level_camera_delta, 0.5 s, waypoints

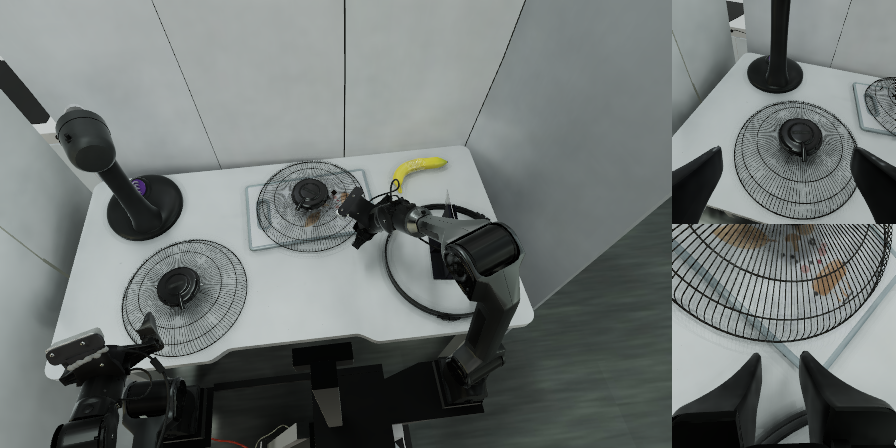R 48 857 534, -26 86 43, 57 -22 80, 27. L -405 686 209, -27 48 83, 94 -7 34, 100. Camera 940, -2 85 53, 100 2 0

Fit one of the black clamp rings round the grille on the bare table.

R549504529459592518499 L500500500
